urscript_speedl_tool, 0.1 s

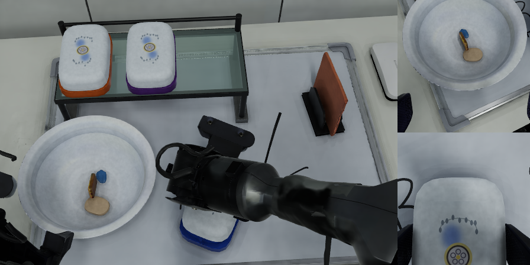R 26 668 302, 15 93 34, 91 0 -41, 76. L -217 550 202, 19 83 52, 94 0 -33, 100. Camera 729, -1 85 52, 100 1 0

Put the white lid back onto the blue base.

speedl(in_tool([-0.019, 0.000, 0.013, 0.02, 0.23, 0.00]), a=5) # right
rq_move(73) # right
speedl(in_tool([0.000, 0.000, 0.000, 0.00, 0.00, 0.00]), a=5) # left
rq_move(0) # left
